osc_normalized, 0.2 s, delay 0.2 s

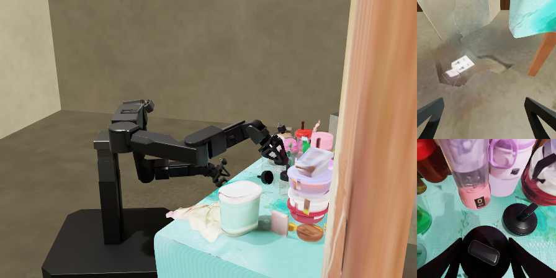R 778 -335 133, 64 -40 -65, -53 -85 0, 56. L 616 261 -244, 86 8 -50, 0 -99 -15, 99. Base. Camera 396 -2004 832, 4 94 -34, 100 -5 0

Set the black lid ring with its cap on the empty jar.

[0.003, 0.006, -0.066, 0.014, 0.011, 0.001, 0.09, 0.000, 0.000, 0.000, 0.000, 0.000, 0.000, -0.99, 0.000, 0.000, 0.000]
